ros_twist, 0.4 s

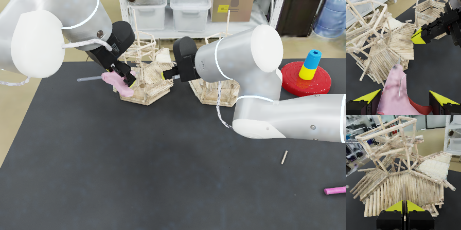R 774 77 112, 49 63 -61, 61 -74 -27, 3. L 687 190 184, 31 -18 -93, -67 -73 -8, 66. Camera 94 41 690, 67 2 -74, 0 -100 -2

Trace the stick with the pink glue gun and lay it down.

right_twist: {linear: {x: 0.000, y: 0.000, z: 0.000}, angular: {x: 0.00, y: 0.00, z: 0.00}}
right_gripper: {position: 0.000}
left_twist: {linear: {x: -0.079, y: 0.021, z: -0.091}, angular: {x: -0.26, y: -0.30, z: 0.31}}
left_gripper: {position: 0.024}
